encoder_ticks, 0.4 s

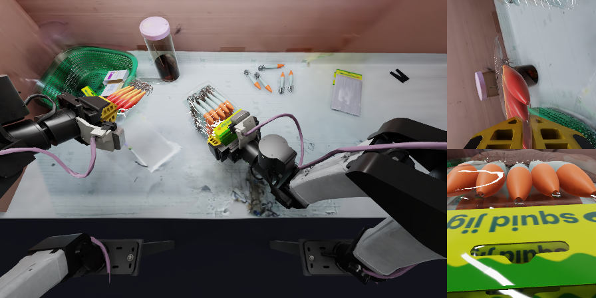R joints 45 109 28 70 5 1, 321 -13 95, 76 62 -19, 64 -77 0, 90. L joints 5 59 37 -12 33 108, 318 252 196, 75 -47 -48, -42 23 -88, 4. Camera 51 -5 554, 42 0 -91, 0 -100 0
2557,3288,2365,2849,2107,2061,90,2109,2719,2471,1907,2419,3280,4

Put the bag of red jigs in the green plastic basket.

2557,3324,2360,2919,2109,2057,76,2192,2861,2655,1770,2388,3329,0
